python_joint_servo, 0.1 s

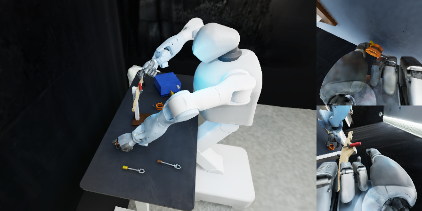R joints 122 -52 -36 105 21 -4 -7, 491 -49 332, 3 100 1, -55 0 84, 32, tips -54 -73 198, -50 -110 198, -27 -76 98, -7 -80 92, 11 -87 83. L joints 99 -28 -62 66 -14 -35 -7, 603 263 32, 35 -35 -87, 71 71 0, 49, tips -52 68 199, -53 129 200, -22 76 100, -3 78 94, 16 85 83. Camera 309 932 973, 7 -74 -67, -100 -10 0
right.servo_j([2.129, -0.914, -0.628, 1.829, 0.375, -0.074, -0.130])
right.gripper.move(0.032)
right.move_thumb(-0.054, -0.073, 0.198)
right.move_index(-0.050, -0.110, 0.198)
right.move_middle(-0.027, -0.076, 0.098)
right.move_ring(-0.007, -0.080, 0.092)
right.move_little(0.011, -0.087, 0.083)
left.servo_j([1.733, -0.485, -1.078, 1.158, -0.239, -0.619, -0.128])
left.gripper.move(0.049)
left.move_thumb(-0.052, 0.068, 0.199)
left.move_index(-0.053, 0.129, 0.200)
left.move_middle(-0.022, 0.076, 0.100)
left.move_ring(-0.003, 0.078, 0.094)
left.move_little(0.016, 0.085, 0.083)

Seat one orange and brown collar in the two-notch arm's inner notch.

right.gripper.move(0.034)
left.servo_j([1.773, -0.497, -1.088, 1.196, -0.245, -0.622, -0.141])
left.gripper.move(0.001)
